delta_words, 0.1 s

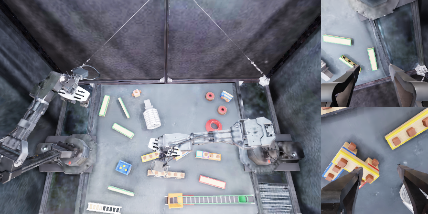R 5 972 191, -2 100 3, -96 -3 27, 55. L -385 820 377, 0 100 0, -94 0 34, 56. Camera 1056, -2 92 40, 100 2 0

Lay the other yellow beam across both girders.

R left 17 down 3 near 6 cw 11 open 1 L right 0 tipaway 0 open 1
